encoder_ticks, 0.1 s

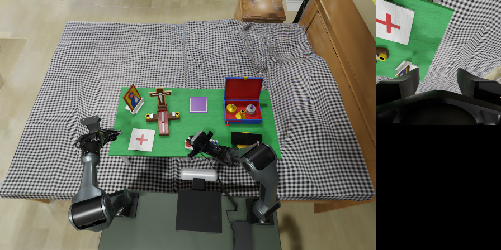R joints 39 114 -38 -18 -40 9, 322 20 345, 54 67 -51, -78 62 0, 16. L joints 20 68 -42 2 39 -1, 263 397 459, 49 18 -85, -34 94 0, 61. Camera -138 21 1347, 47 1 -88, 5 -100 2
2489,3341,1613,1838,1589,2155,16,2280,2822,1571,2071,2487,2039,61

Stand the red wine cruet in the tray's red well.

2487,3361,1616,1837,1557,2144,9,2280,2822,1571,2071,2487,2039,62
